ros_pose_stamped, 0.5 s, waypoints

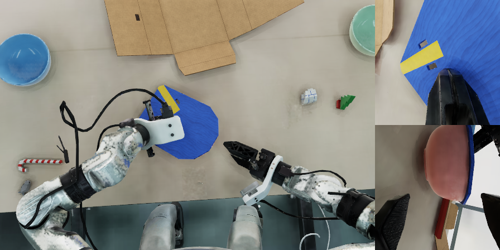R 249 -93 72, 50 79 -35, 19 30 94, 72. L 329 51 60, 48 -48 -73, -88 -21 -43, 0. Camera 140 12 826, 22 -1 -98, -5 -100 0
right_pose: {position: {x: 0.2486, y: -0.0931, z: 0.0720}, orientation: {x: 0.230, y: 0.790, z: 0.547, w: 0.156}}
right_gripper: {position: 0.0717}
left_pose: {position: {x: 0.3290, y: 0.0506, z: 0.0597}, orientation: {x: 0.686, y: -0.629, z: 0.364, w: 0.019}}
left_gripper: {position: 0.0000}

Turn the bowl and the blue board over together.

right_pose: {position: {x: 0.2486, y: -0.0931, z: 0.0719}, orientation: {x: 0.230, y: 0.790, z: 0.547, w: 0.155}}
right_gripper: {position: 0.0719}
left_pose: {position: {x: 0.3296, y: 0.0523, z: 0.0573}, orientation: {x: 0.688, y: -0.631, z: 0.358, w: 0.018}}
